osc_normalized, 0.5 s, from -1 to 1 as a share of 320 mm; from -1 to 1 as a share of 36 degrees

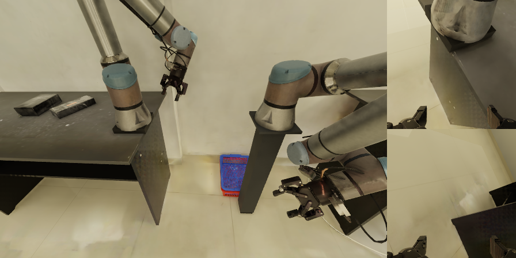R -269 -280 559, 1 77 -64, 45 57 69, 87. L 183 172 770, -31 38 -87, 50 85 19, 84. Camera -566 1 1115, 80 5 -59, 4 -100 -3

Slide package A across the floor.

[0.000, 0.000, 0.000, 0.000, 0.000, 0.000, -1.00, -0.032, 0.061, 0.014, 0.007, 0.032, -0.011, -0.92]
